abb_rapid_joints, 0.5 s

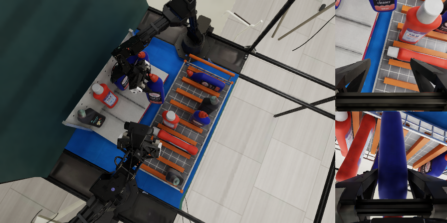R joints -24 17 -16 35 102 49, 55 -58 243, -61 3 -79, 26 -94 -24, 44. L joints -17 -28 18 17 69 -31, -37 152 321, 11 -57 -81, -97 -22 2, 62. Camera -139 164 1029, 9 -19 -98, -90 -44 0
T_ROB_R: MoveAbsJ [-23.9,16.7,-15.6,35.3,102.1,49.0], vmax, fine, tool0;
T_ROB_R: g_MoveTo 44.1;
T_ROB_L: MoveAbsJ [-16.8,-28.4,17.7,16.7,68.8,-31.4], vmax, fine, tool0;
T_ROB_L: g_MoveTo 61.9;

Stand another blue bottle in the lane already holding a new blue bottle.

T_ROB_R: MoveAbsJ [-20.2,16.0,-19.3,25.1,112.9,32.3], vmax, fine, tool0;
T_ROB_R: g_MoveTo 0.0;
T_ROB_L: MoveAbsJ [-13.2,-29.5,19.0,12.5,66.2,-23.0], vmax, fine, tool0;
T_ROB_L: g_MoveTo 62.8;
